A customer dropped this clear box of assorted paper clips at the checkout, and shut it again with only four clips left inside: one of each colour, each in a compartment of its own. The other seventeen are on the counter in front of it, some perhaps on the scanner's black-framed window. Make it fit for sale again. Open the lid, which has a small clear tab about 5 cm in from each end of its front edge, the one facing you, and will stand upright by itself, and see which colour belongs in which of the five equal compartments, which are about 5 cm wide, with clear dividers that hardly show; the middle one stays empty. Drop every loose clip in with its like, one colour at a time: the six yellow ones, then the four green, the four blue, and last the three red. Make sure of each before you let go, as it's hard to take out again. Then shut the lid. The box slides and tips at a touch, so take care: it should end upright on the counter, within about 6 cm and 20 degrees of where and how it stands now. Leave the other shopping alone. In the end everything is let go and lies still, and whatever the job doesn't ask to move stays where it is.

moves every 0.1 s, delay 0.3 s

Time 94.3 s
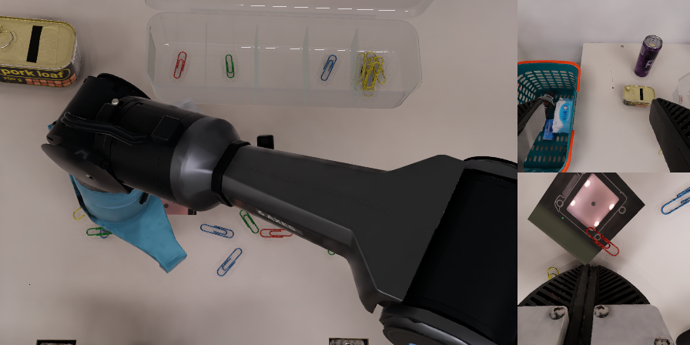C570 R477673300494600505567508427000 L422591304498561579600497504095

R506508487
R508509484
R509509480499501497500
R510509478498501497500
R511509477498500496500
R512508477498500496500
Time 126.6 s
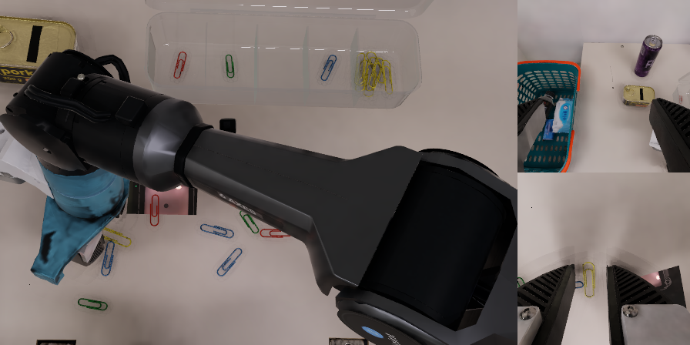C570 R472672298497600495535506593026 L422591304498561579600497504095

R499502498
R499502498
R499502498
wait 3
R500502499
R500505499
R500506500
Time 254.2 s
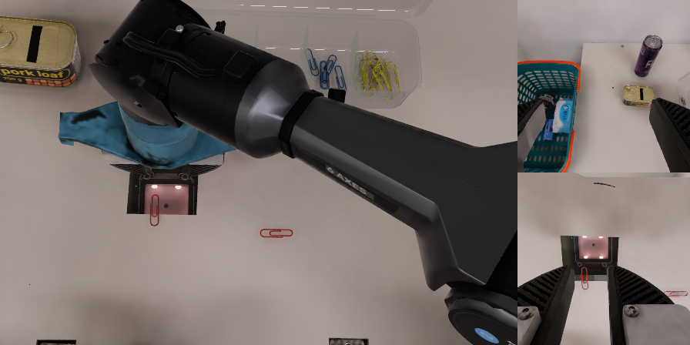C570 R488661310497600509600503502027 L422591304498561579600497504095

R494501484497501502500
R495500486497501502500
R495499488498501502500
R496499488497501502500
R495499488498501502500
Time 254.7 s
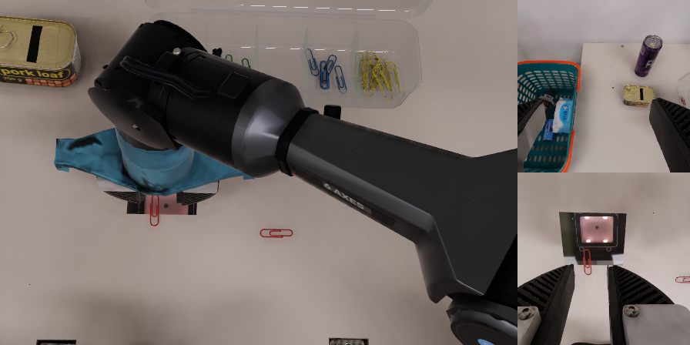C570 R487664304495600504600505501027 L422591304498561579600497504095

R495499489498501502500
R496498492
R497497494
R498496496
R498496496
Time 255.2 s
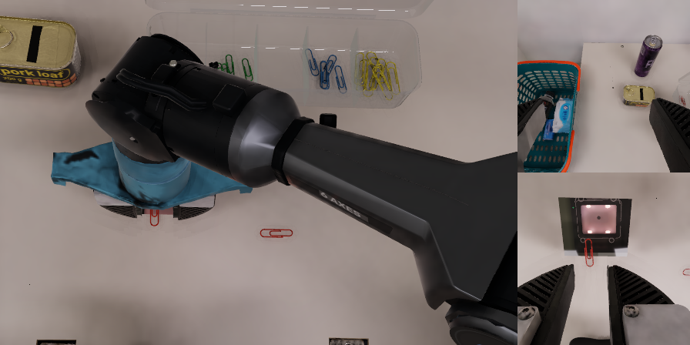C570 R486665301495600501600505501027 L422591304498561579600497504095

R498495496
R498495497
R498496497
R499498498
R499499498
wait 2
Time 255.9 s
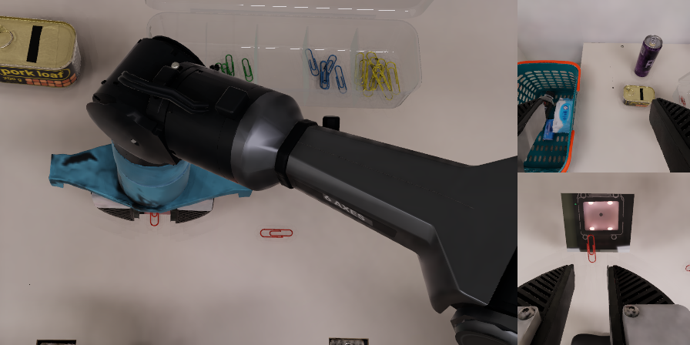C570 R485665300493600501600507500027 L422591304498561579600497504095

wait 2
R499507505500499500500
R497514510500498500500
R497514509
R497518509
R498518508500498500500
R498517508
R500516506
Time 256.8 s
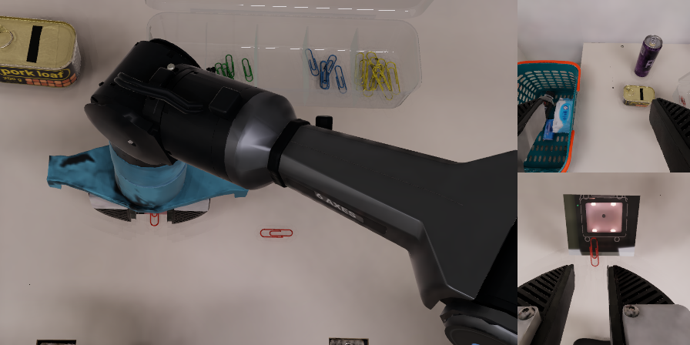C570 R484666301493600501600507501027 L422591304498561579600497504095

R501515504
R501515502
R501515502
R501515502
R501515502
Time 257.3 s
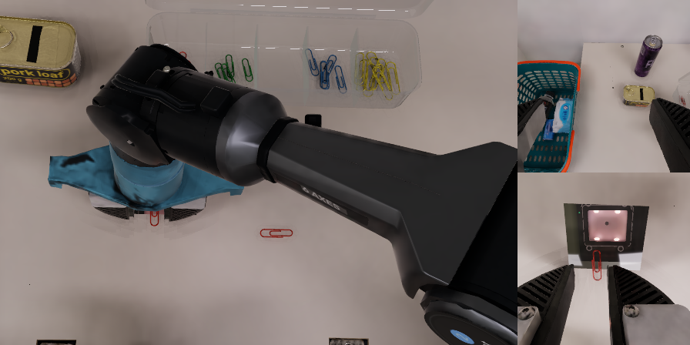C570 R483671302492600501600508502027 L422591304498561579600497504095

R502513502
R502510502
R502510502500498499495
R502510502500498499495
R501510502500499499494
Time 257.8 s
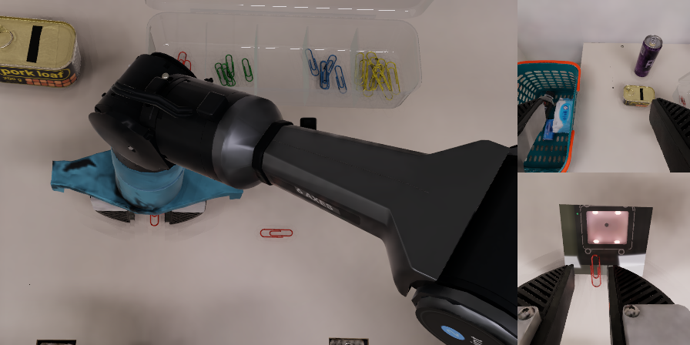C570 R483674302492600501600508502027 L422591304498561579600497504095

R501509502499499499494
R501509501499500499494
R501509501499500499494
R501509500500500499494
R501509500500500499494
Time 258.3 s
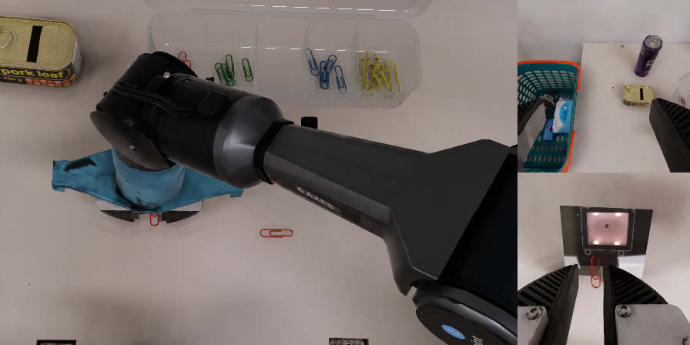C570 R483674303492600501600508503020 L422591304498561579600497504095

R501508500499500499495
R501508499499500499495
R501508499499500498495
R501508499499500498495
R501508498499500498495
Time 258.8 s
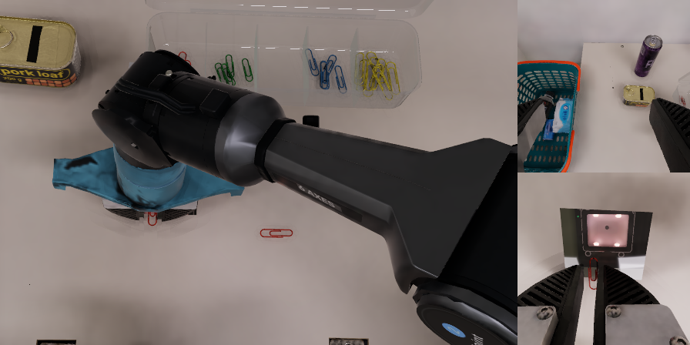C570 R483674303492600501600508503009 L422591304498561579600497504095

R501508498499500498495
R501508498499500498495
R501508498499500499507
R501508498
R501508498
R501508498
R501508499
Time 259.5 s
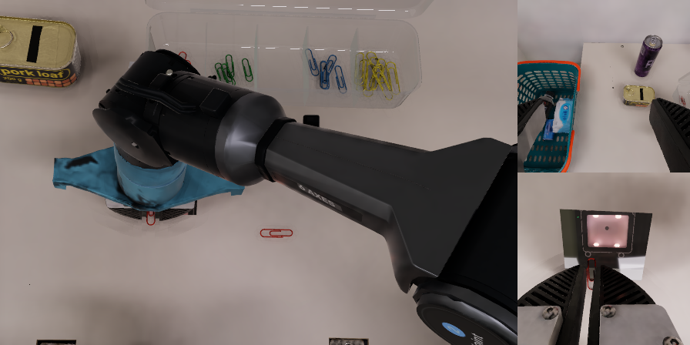C570 R483674303491600501600508503006 L422591304498561579600497504095

R501508499
R501508498
R501508498
R501496499
R501483500
R504472507502495497500
R505461514506491495500
R509459523510486494500
R512459531513482493500
R513460535515480493500
R514461537516480492500
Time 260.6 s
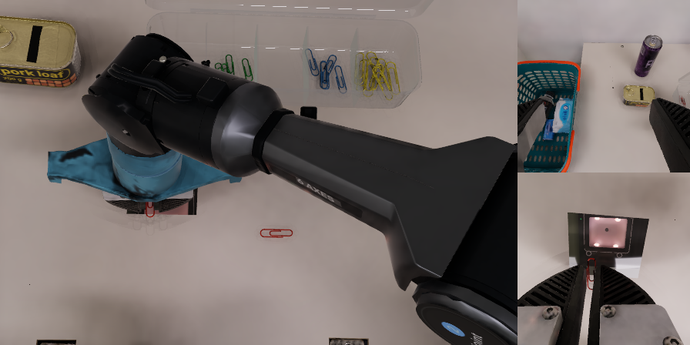C570 R484669305494600503599506509006 L422591304498561579600497504095

R513462538516480492500
R512464539516480492500
R510469542515482493500
R508475543513485494500
R506479540511488495500
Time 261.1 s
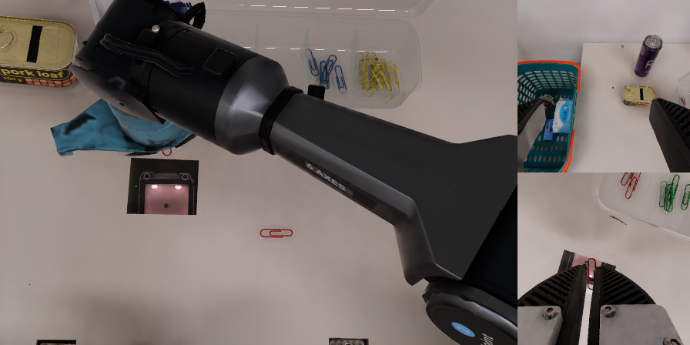C570 R487659318500598520593493536006 L422591304498561579600497504095

R504484530508492497500
R502490525507494498500
R500493522506495499500
R500494521506496499500
R499493519505497499500
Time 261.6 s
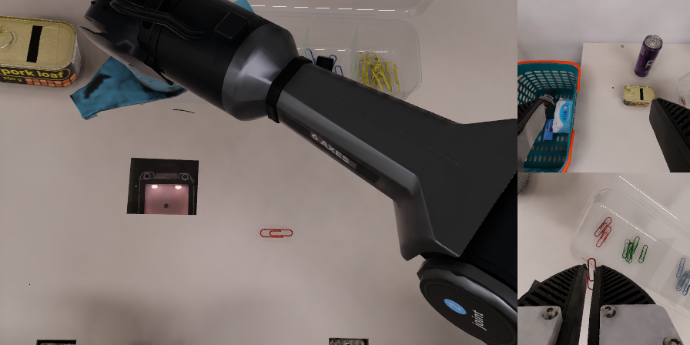C570 R489655332502595532584481551006 L422591304498561579600497504095

R499491517505498500500
R499490515504498500500
R500490515504498500500
R500490514504498500500
R500490514504499500500
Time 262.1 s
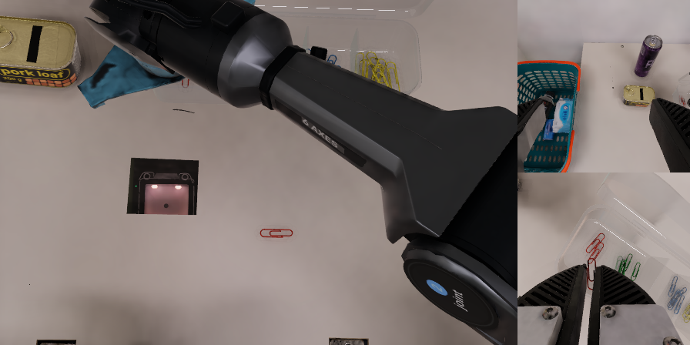C570 R489657337502594535581478554006 L422591304498561579600497504095

R499489511504499500500
R499488509504500501500
R499488507504500501500
R499488506503500501500
R500488505
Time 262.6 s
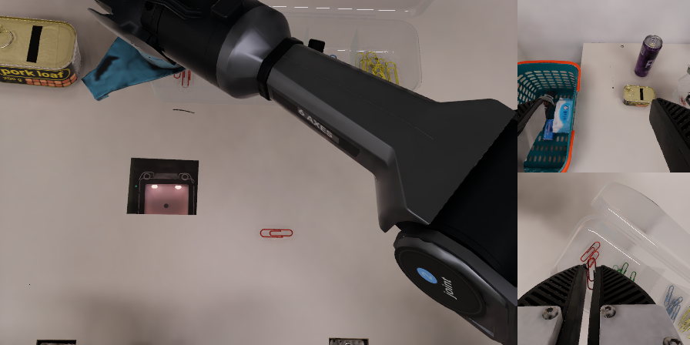C570 R489659340502593536580477556006 L422591304498561579600497504095

R501488505
R501489504
R502491503
R502494501
R502495500
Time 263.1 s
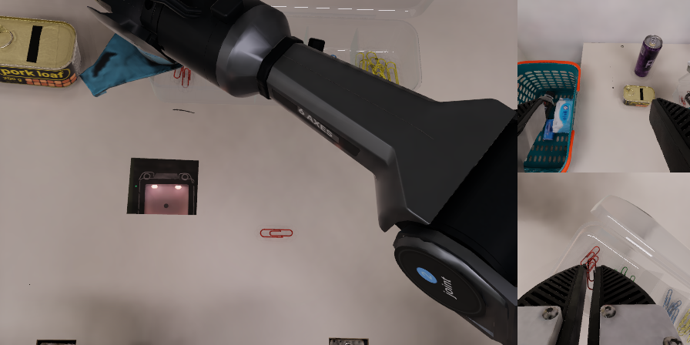C570 R489658341501593538580477556006 L422591304498561579600497504095

R501496500
R500498500
hold
hold
hold
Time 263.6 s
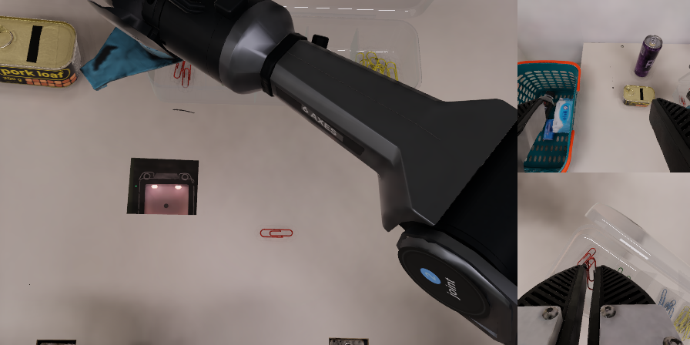C570 R489656342501592538580476555006 L422591304498561579600497504095

R500509500
R501517501
R501520501
R500522501
R499517500500501500514
R499513500500501500507
R500511499
R499510499
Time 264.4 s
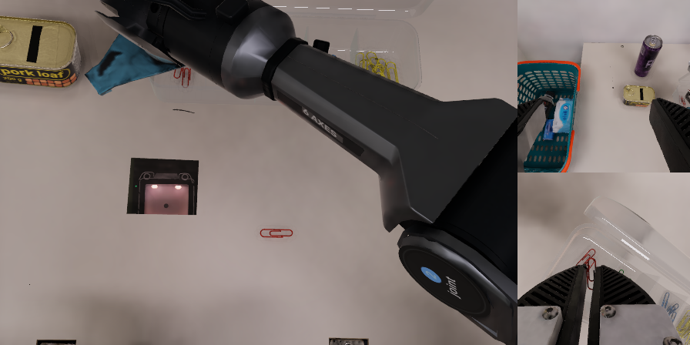C570 R489659342500592539579476556008 L422591304498561579600497504095

R499510498
R499510498
R499509498
R499491492497494499500
R499472486495489498500
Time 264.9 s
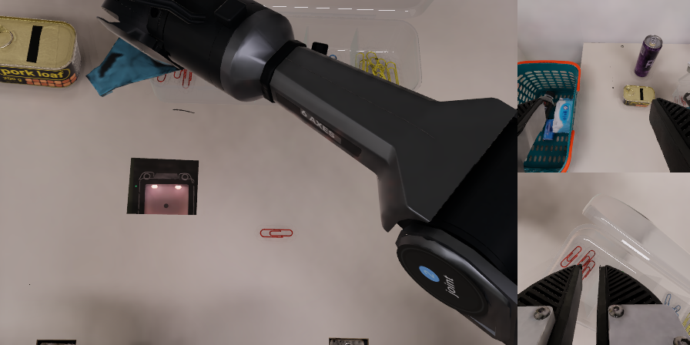C570 R490660343501592540580476555013 L422591304498561579600497504095

R499470473492483497507
R498471463491480498507
R501482456490478498512
R502493451490477497509
R512502452489477496505
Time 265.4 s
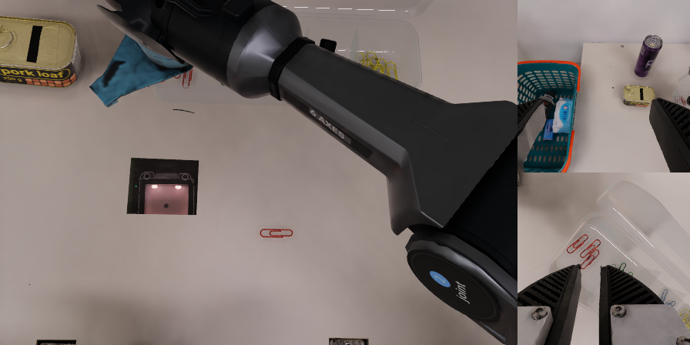C570 R490656338499594534572477565017 L422591304498561579600497504095

R520507456489478496500
R516504470492484498500
R518505475493485499500
R522506475493484499500
R518504480495486500500
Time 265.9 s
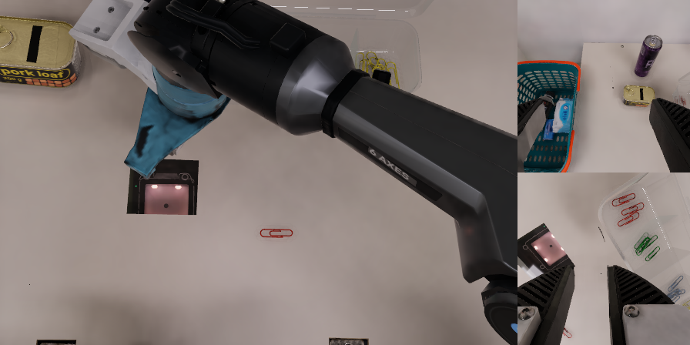C570 R494656321496598520548484586027 L422591304498561579600497504095

R519505478494485500500
R521506475493483500500
R517504479494486500500
R517505479494486500500
R516505480494486500500
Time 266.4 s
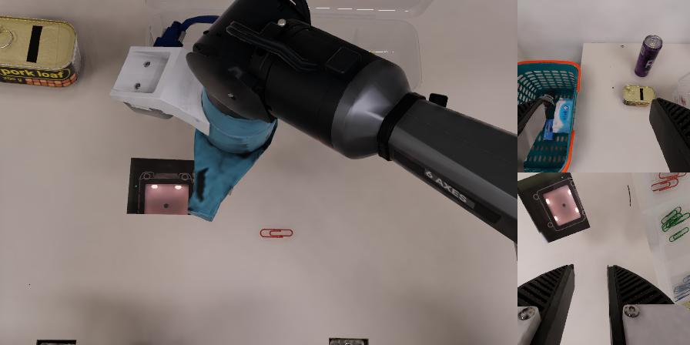C570 R504659313497599511530490595027 L422591304498561579600497504095

R517505479494486500500
R511502485496490501500
R509501487496492501500
R507501489497493502500
R507501489497493501500
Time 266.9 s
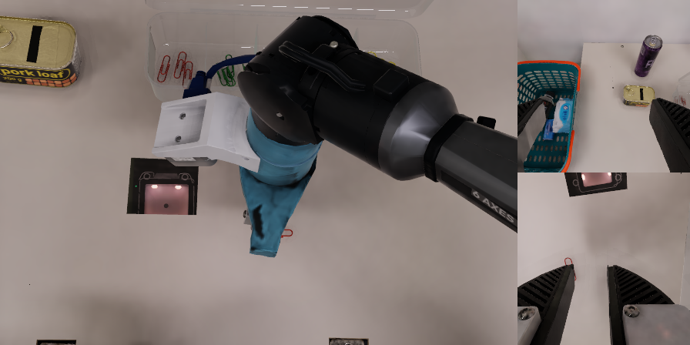C570 R513663305499600502511498599027 L422591304498561579600497504095

R506501489497494501500
R505500491497495501500
R505499491497495501500
R505499491498496501500
R505499491498496501500
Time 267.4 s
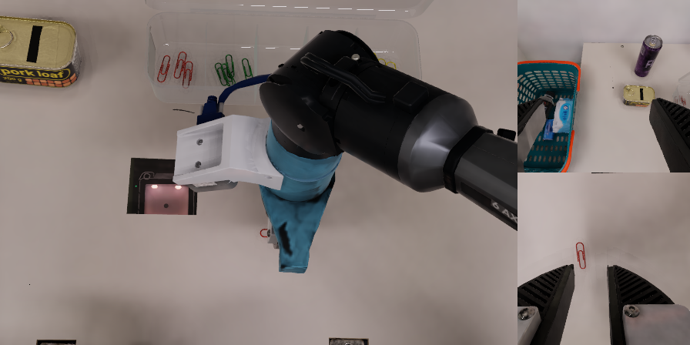C570 R517664301500600498502502600027 L422591304498561579600497504095

R504499492498497501500
R501498494498497502500
R499498496
R499497496
R499497497
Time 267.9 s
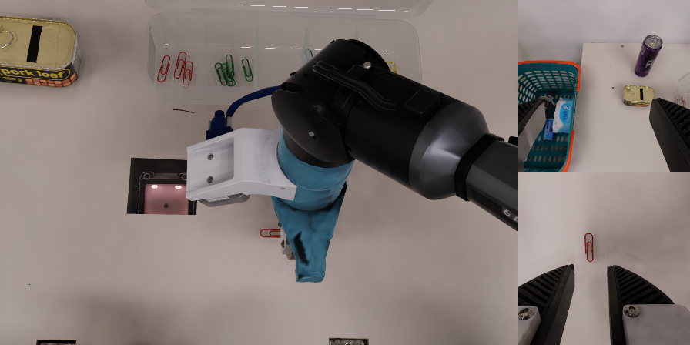C570 R519665299501600496497504600027 L422591304498561579600497504095

R498497497
R498497497
R499498498
R500499498
hold
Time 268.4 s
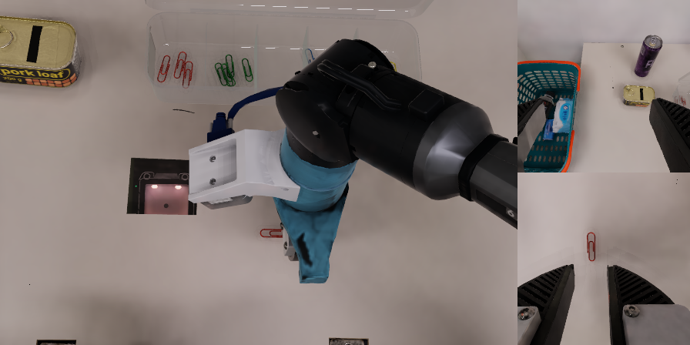C570 R519665299500600496496504600027 L422591304498561579600497504095

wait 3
R495507499500501500500
R491514498500502500500
R492513499
R492516499500503499500
R493517499499503499500
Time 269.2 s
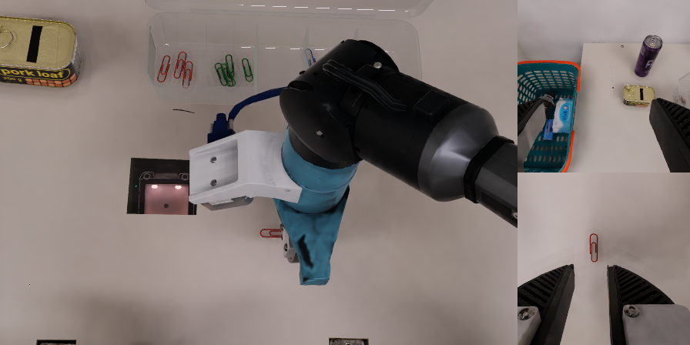C570 R519665298499600495496505600027 L422591304498561579600497504095

R494517499
R497516499
R498514499
R498513499
R498513499
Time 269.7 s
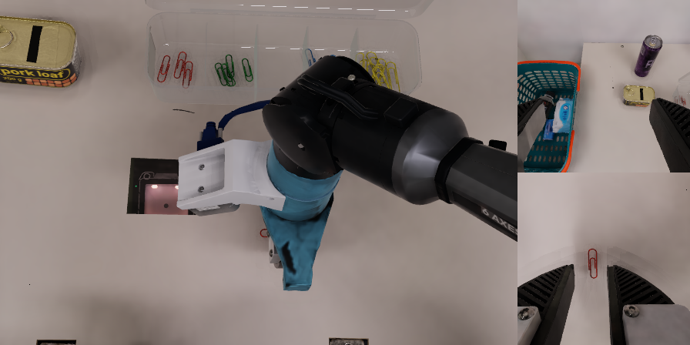C570 R516670298499600495498505600027 L422591304498561579600497504095

R498513499
R498513499
R498511499
R498509499
R498509499500501500495
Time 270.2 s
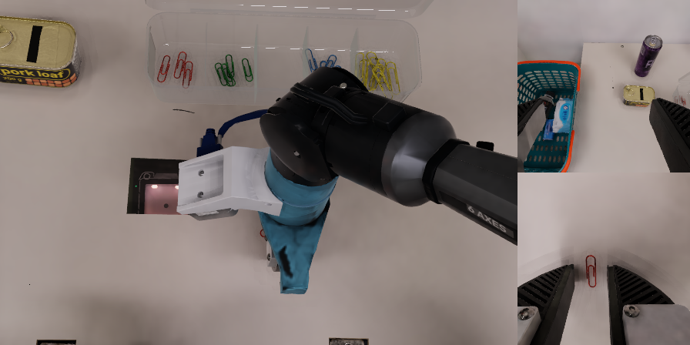C570 R516674298499600495498505600027 L422591304498561579600497504095

R498509499500501500495
R499509498500501499494
R500509497499500499494
R500509497499500499494
R501509496499500498494
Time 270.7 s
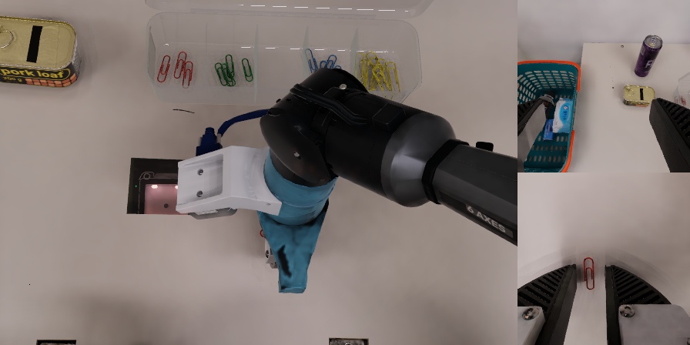C570 R516674299498600496499504600023 L422591304498561579600497504095

R501509496499500498494
R501509497499500498494
R502509498499500498495
R502509498499500499495
R501509499499500499495
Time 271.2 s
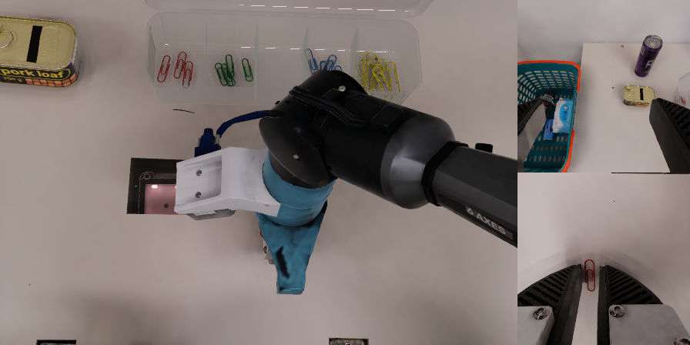C570 R515674298498600496499504600013 L422591304498561579600497504095

R501509499499501499495
R502509500499500498495
R502509500499500498495
R502509500499500498495
R501509500499500499507
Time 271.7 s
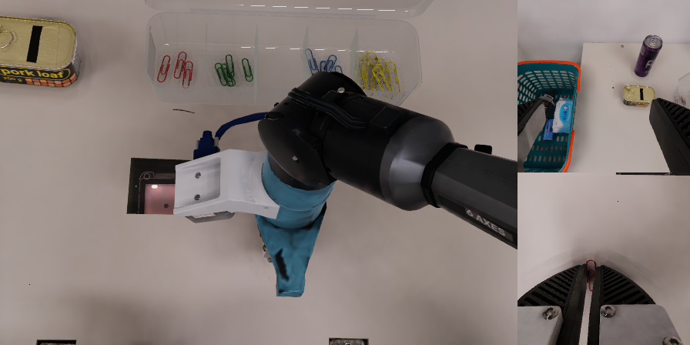C570 R515674298498600496498504600006 L422591304498561579600497504095

R501509500
R502509500
R502509500
R502509500
R501509500
R501509499
R502509500
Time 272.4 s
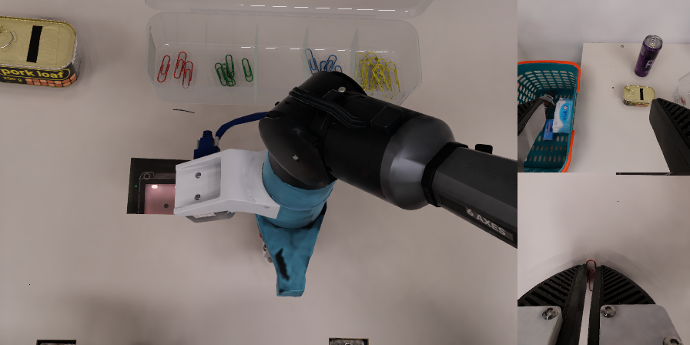C570 R515674298498600495498504600006 L422591304498561579600497504095

R501497500
R501484500
R495474507502505499500
R488465514504510500500
R479466523508517502500
R474470528510520503500
R472474531511522503500
R472478531510522503500
R472480531510523502500
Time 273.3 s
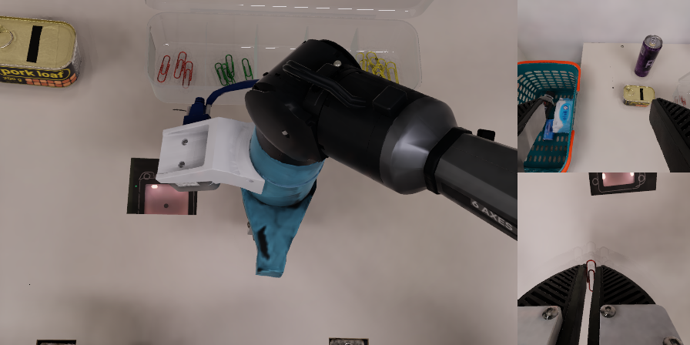C570 R512666301497600498507502600006 L422591304498561579600497504095

R472480531510523502500
R472480532510523502500
R473480532510523502500
R478482535510523503500
R483484536511523503500
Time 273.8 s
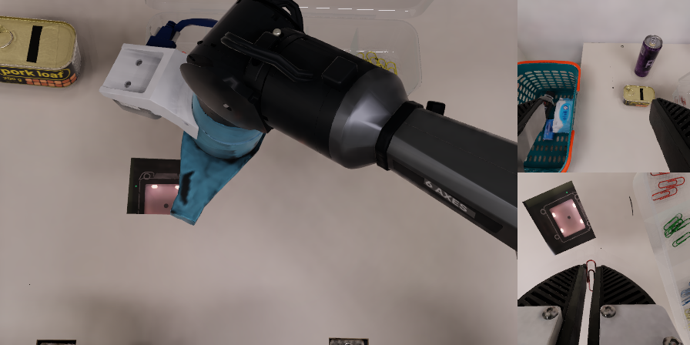C570 R498658314494599515540489591006 L422591304498561579600497504095

R491489538510522502500
R496493536510520502500
R499495531508516501500
R500498526506512501500
R501499523505509501500
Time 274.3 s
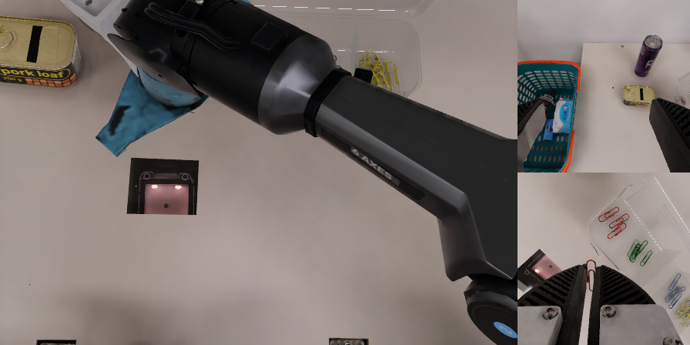C570 R490653327496596529566480572006 L422591304498561579600497504095

R501499520504507501500
R500499518504506501500
R498498517504505502500
R498497516504504502500
R498497515504504502500
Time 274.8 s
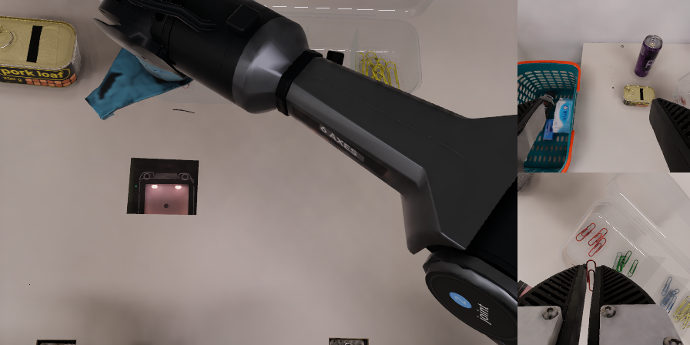C570 R490655335500594534575477562006 L422591304498561579600497504095

R498496515505504501500
R497496514504503501500
R497495511504502501500
R497494509503501501500
R498494507503501501500
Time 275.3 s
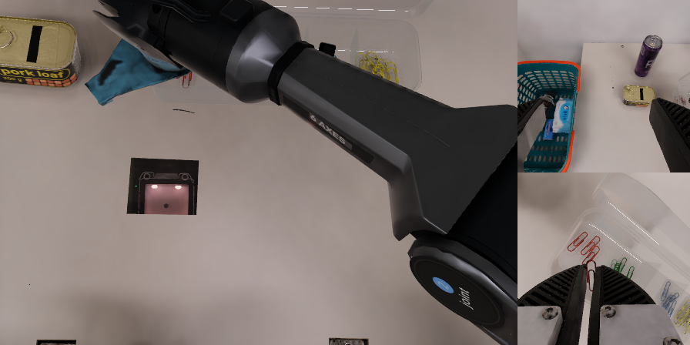C570 R490657339501593536578477558006 L422591304498561579600497504095

R498494507503501501500
R498494507503501501500
R498494506503501501500
R498495505
R499496503
R499498502
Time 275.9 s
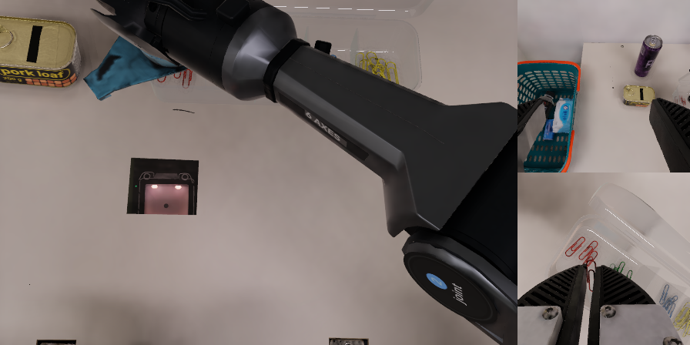C570 R490657340501593537579476556006 L422591304498561579600497504095

hold
hold
hold
hold
R500508502
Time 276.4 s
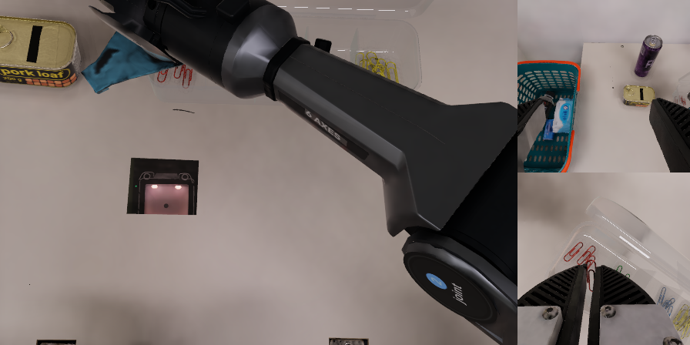C570 R489656341501592539579476556006 L422591304498561579600497504095

R501517504
R501520503
R503520501
R504514499499500499514
R504508498499500499507
R503505498
R503504498
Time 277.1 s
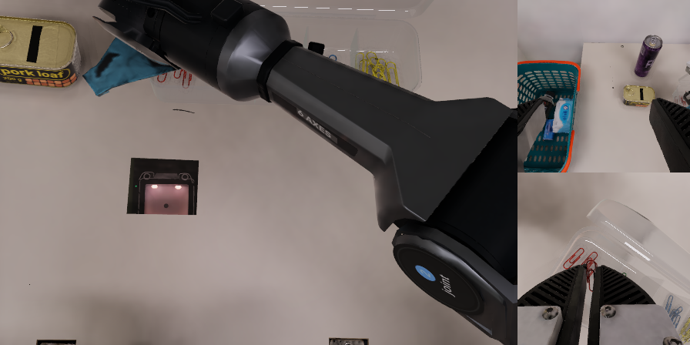C570 R489660343500592540580476555008 L422591304498561579600497504095

R503504498
R503504498
R503504498
R503486497
R503469496
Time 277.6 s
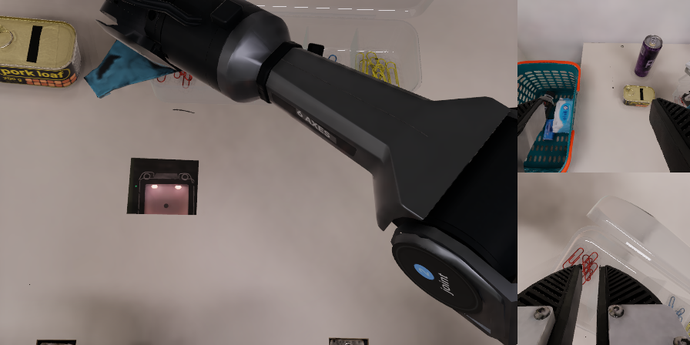C570 R489661343500592540580476556013 L422591304498561579600497504095

R510456496501505502500
R516449497503510506500
R523452498504515509495
R528457499504519511495
R533462499504520511500
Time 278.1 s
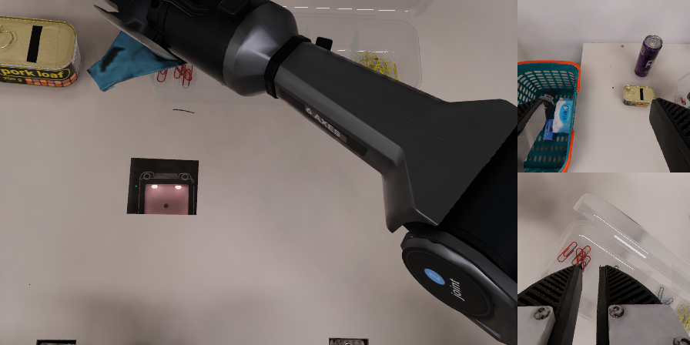C570 R491655342502592540581475553013 L422591304498561579600497504095

R535465498503521511500
R535465498504521510495
R535465498504521510495
R524476497503514507500
R514486497501507503500
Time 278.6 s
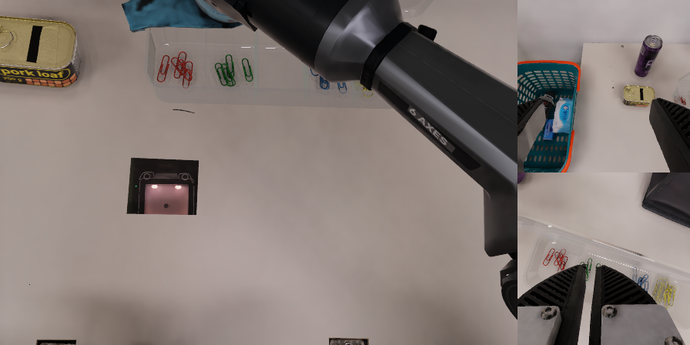C570 R502638344499589545595486529004 L422591304498561579600497504095

R506494497
R503497496
R502497497
R502497497
R502497498
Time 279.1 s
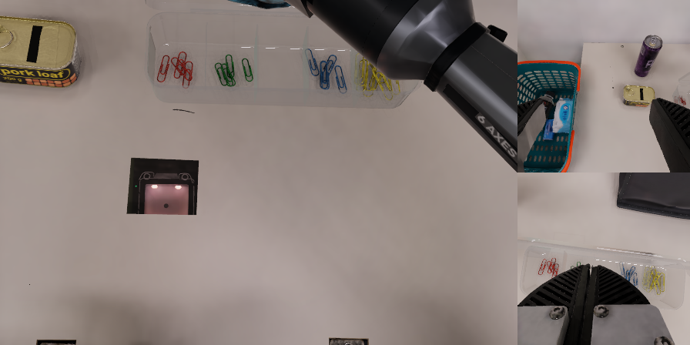C570 R509632344500588548599492514000 L422591304498561579600497504095

R501496498
R500497499
R499498500
hold
hold
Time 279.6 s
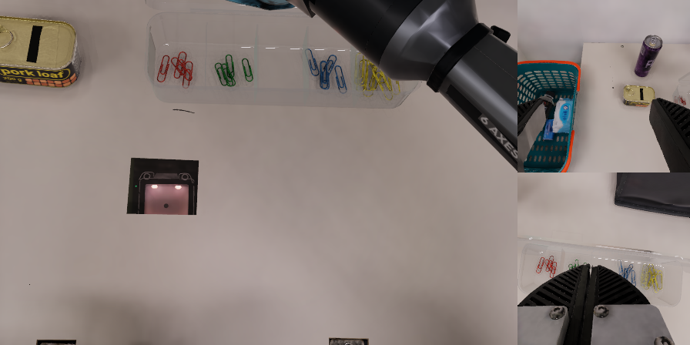C570 R509631344501588548599492514000 L422591304498561579600497504095

R499500515
R499500530
R499502528
R500510530
R499515534
R499513528
